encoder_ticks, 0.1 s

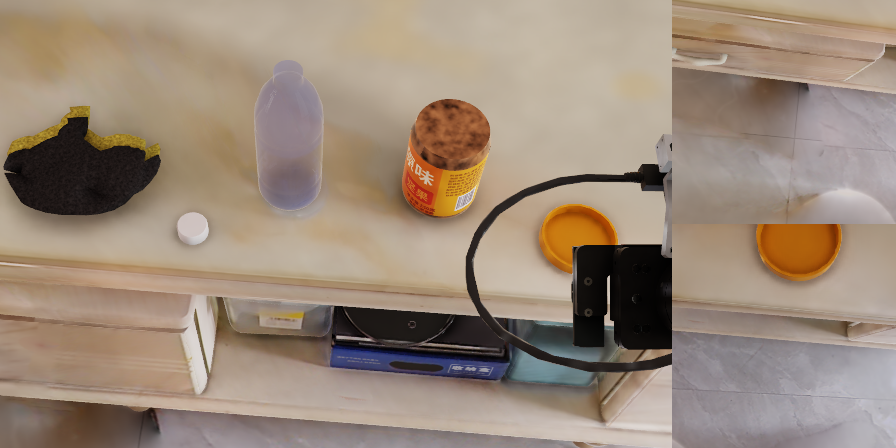R joints -12 78 90 -73 -6 -11, 305 -267 169, 50 0 -87, 1 -100 0, 98. L joints 14 78 99 -84 6 10, 278 269 198, 46 0 -89, 3 -100 1, 98. Camera 13 -14 751, 51 -4 -86, -1 -100 4
1909,2931,3067,1219,1979,1924,98,2203,2940,3173,1091,2116,2164,98

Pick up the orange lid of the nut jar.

1944,2933,2920,1420,2008,1992,98,2203,2940,3173,1091,2116,2164,98
